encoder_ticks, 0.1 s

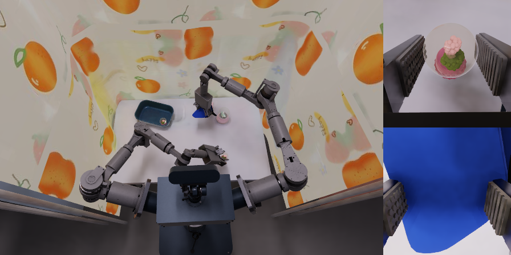R joints -3 82 32 -52 79 97 101, 502 -73 164, 1 0 -100, -71 -71 0, 53. L joints 7 107 -15 -104 -39 74 -63, 230 -180 136, 20 -61 -77, -95 -32 1, 44. Camera -178 7 1304, 46 -1 -89, -4 -100 -1
2015,2983,2407,1452,2943,3147,3196,53,2133,3262,1875,859,1600,2892,1334,44

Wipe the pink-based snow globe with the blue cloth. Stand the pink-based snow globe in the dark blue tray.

2015,2983,2407,1452,2944,3147,3195,12,2133,3262,1875,859,1600,2892,1334,0
